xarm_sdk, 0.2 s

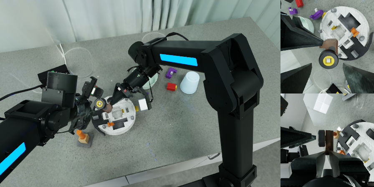R 331 22 180, -26 80 -53, 47 -37 -80, 8. L 325 74 204, 46 -38 -80, -53 61 -59, 57. Camera 28 15 713, 50 -15 -85, -26 -96 1
right.set_servo_cartesian([330.7, 21.6, 179.5, -123.6, -16.3, 28.8])
right.set_gripper_position(77)
left.set_servo_cartesian([324.8, 74.2, 203.9, -143.5, 4.6, -135.6])
left.set_gripper_position(586)

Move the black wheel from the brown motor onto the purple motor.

right.set_servo_cartesian([330.8, 21.9, 179.7, -123.7, -16.3, 28.8])
right.set_gripper_position(0)
left.set_servo_cartesian([330.4, 69.1, 189.9, -142.9, 4.6, -135.0])
left.set_gripper_position(588)
